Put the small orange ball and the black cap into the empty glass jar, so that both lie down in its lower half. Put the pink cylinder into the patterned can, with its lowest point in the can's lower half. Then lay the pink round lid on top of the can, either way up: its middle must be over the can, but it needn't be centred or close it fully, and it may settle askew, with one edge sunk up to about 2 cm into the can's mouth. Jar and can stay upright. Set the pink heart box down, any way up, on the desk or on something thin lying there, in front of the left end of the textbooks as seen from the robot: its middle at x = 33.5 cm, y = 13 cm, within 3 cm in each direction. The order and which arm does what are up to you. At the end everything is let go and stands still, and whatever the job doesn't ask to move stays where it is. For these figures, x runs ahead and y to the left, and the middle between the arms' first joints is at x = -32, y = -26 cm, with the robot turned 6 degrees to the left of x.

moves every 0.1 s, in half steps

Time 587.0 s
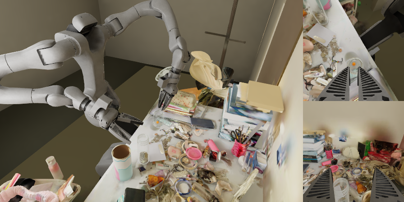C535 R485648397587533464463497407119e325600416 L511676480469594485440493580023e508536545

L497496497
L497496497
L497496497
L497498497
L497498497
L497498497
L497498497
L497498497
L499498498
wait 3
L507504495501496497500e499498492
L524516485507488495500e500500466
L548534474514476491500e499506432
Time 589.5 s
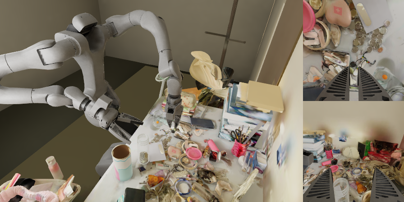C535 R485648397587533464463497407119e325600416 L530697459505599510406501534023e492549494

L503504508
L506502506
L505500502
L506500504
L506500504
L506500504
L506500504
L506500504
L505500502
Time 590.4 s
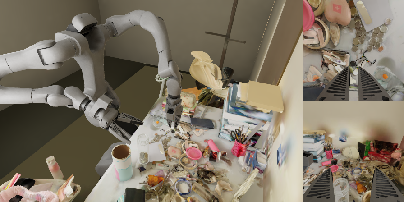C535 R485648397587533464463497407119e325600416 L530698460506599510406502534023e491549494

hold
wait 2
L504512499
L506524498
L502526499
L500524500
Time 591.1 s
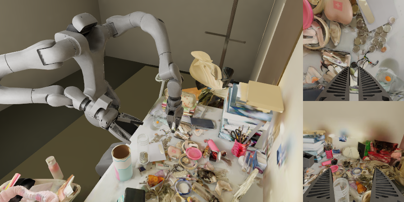C535 R485648397587533464463497407119e325600416 L531701460506599510406502534023e492552493

L500520500e518524508
L498518501e521524511
L496518506
L499512504
L500510500
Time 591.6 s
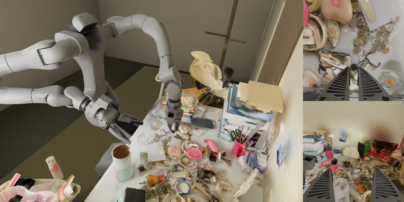C535 R485648397587533464463497407119e325600416 L531704460506599510406502534023e495556495

L500510500
L498510501e513516508
L499508503e515514512
L496510508
L498506505
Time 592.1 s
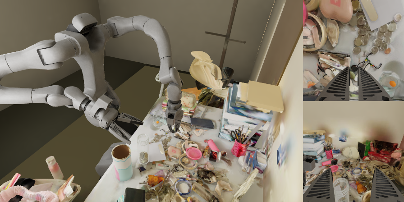C535 R485648397587533464463497407119e325600416 L531706460506599510406502534023e496557496

hold
hold
hold
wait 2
L500502500502500499496
hold
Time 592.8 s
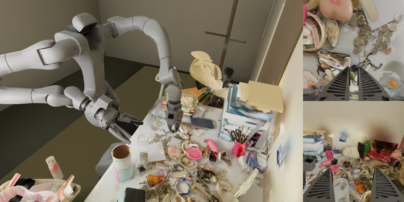C535 R485648397587533464463497407119e325600416 L531706460506599511406502534021e496558496

L498502501501500502487
L498502501501500502490
L500502500500500500494
L498500501500500500494e510504511
L498478501500500500494e512484517
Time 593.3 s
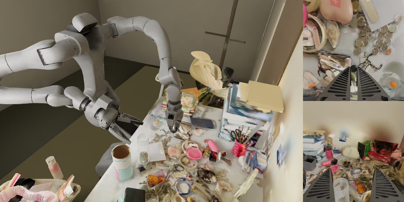C535 R485648397587533464463497407119e325600416 L531706459506599511406502534016e497557497

L496458506501500502504
L494424500495510508500
L492402495488518515500
L489392487483524519500
L484392486482526519500
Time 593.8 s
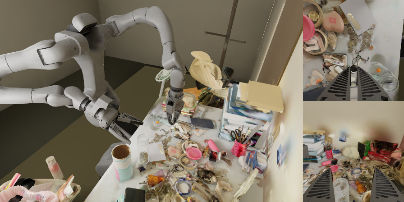C535 R485648397587533464463497407119e325600416 L528689459497600505411495544016e499544505

L493432492487514511500
L504472499495504504500
L501496502
hold
hold
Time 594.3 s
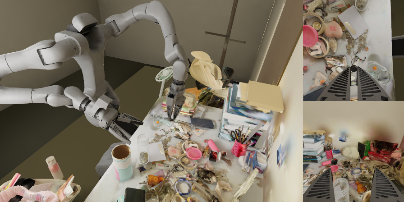C535 R485648397587533464463497407119e325600416 L527681458492600500414493550016e500538511

hold
L500500500498504501500e501498504
L497500497495510504500e507500514
L490498495490520508500e517500528
L480498497485530512500e523504541
L465498504485538516500e527506552
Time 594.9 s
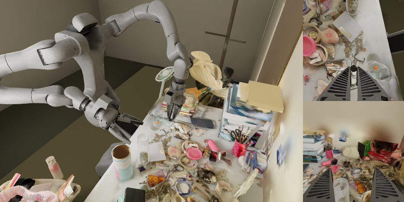C535 R485648397587533464463497407119e325600416 L525680457488599495422493562016e502538515

L456496520485544518500e529510557
L448496534485548518500e529510564
L444494550488550519500e526512567
L445494565492550518500e523514564
L449494571493548515500e517514560
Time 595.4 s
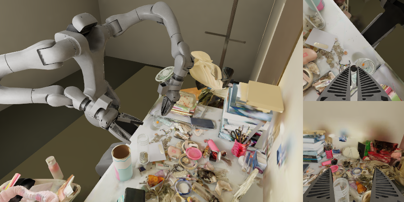C535 R485648397587533464463497407119e325600416 L513679471471595496461492592016e509541531

L456496567494540513500e513510553
L465498557497530510500e509510542
L478500540498518507500e505508526
L489500517499508503500e502504512
L496500506
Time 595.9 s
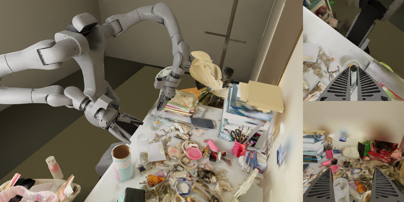C535 R485648397587533464463497407119e325600416 L508678481465594500479492598016e510543538

hold
hold
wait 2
L502512499
L504524499
L501532497
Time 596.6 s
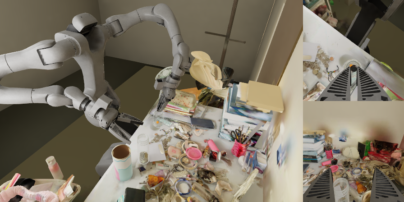C535 R485648397587533464463497407119e325600416 L508680481465594500479492598016e511544538

L497532499
L496526499
L496518501e500504481
L496510501501500502514e498498482
L497500497499500503506
